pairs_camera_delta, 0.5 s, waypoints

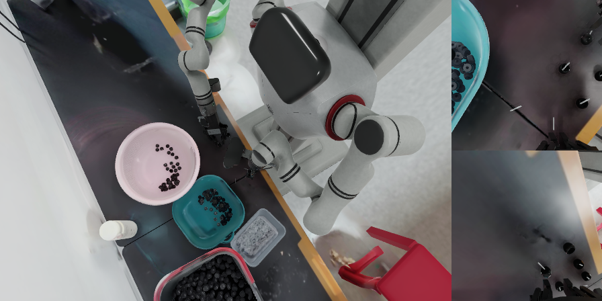R -24 -36 1045, 24 71 67, 96 -8 -26, 22. L 94 70 1036, -5 23 97, 35 -91 23, 8. Camera 1046, 0 -25 -97

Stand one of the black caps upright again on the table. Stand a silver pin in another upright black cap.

R: position x=-1 y=+7 z=-2 rotation rx=-2.1 ry=-20.5 rz=-17.2 grip=-1 | L: position x=+0 y=+0 z=+0 grip=-2
